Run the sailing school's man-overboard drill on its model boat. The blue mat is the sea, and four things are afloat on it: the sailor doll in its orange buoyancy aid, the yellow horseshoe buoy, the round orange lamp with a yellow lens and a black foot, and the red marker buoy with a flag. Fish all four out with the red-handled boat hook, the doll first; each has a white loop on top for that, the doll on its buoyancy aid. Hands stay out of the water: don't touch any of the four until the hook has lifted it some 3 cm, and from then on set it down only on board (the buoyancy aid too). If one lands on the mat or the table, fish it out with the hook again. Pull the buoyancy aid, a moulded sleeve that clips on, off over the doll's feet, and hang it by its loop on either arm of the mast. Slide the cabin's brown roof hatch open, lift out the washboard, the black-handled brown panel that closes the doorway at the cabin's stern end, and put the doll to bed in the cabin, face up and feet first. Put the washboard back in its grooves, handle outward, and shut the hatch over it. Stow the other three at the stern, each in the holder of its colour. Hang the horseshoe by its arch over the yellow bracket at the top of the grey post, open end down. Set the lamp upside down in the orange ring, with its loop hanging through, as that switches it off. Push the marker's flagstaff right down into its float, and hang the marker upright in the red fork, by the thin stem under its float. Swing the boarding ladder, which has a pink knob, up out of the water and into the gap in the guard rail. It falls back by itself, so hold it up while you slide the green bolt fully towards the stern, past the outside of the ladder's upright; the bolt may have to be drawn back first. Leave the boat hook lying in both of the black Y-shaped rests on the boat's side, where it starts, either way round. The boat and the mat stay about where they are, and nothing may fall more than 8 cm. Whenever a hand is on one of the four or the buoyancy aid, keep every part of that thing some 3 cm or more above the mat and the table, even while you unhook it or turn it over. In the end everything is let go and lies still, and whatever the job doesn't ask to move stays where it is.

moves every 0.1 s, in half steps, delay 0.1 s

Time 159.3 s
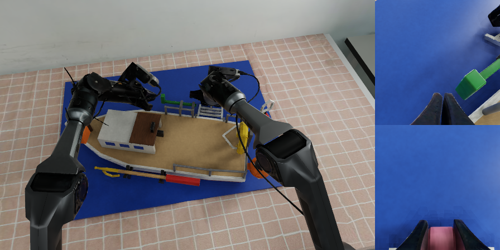C558 R521689387507590543599499486018 L470669382557571541567489426000

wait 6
R500496502
R499492504504500501490
R499480504
R499468506508500502490
R497452504510500500490
R498438502512500500490
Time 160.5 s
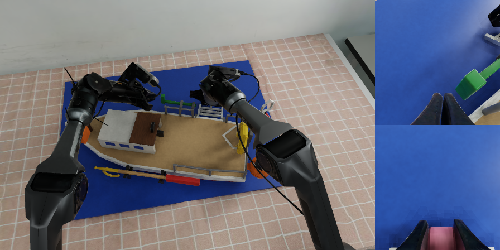C558 R521688387507590543599499486018 L470669382557571541567489426000

R496426497512500500490
R498420491513500498490
R496422481512500500490
R495424475512500500490
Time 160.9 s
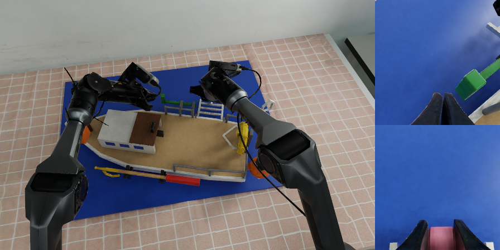C558 R521679387507587549599499486018 L470669382557571541567489426000

R494430466510500500490
R493438460508500500490
R492446456508500500490
R491452451508500500490
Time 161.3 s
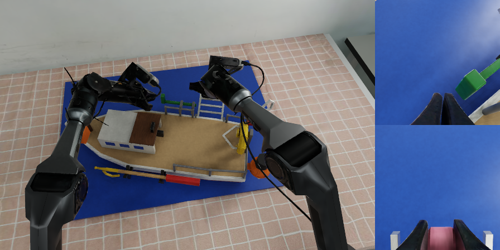C558 R521671383507584554599500487018 L470669382557571541567489426000

R492458448508500500490
R492464446506500499490
R494472446504502499490
R494478448504502499490
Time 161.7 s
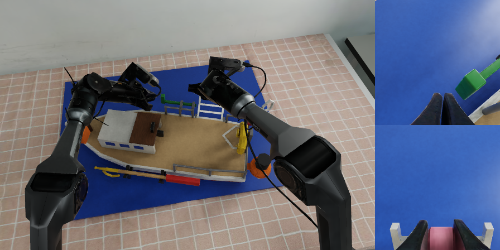C558 R520666378507582557599500487018 L470669382557571541567489426000

R495484452
R497488455502502498490
R496492458
R497494463
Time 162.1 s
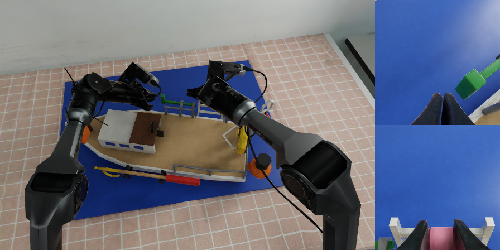C558 R519664373508580559599500487018 L470669382557571541567489426000

R498496469500502498490
R497498471
R499498475
R500498480
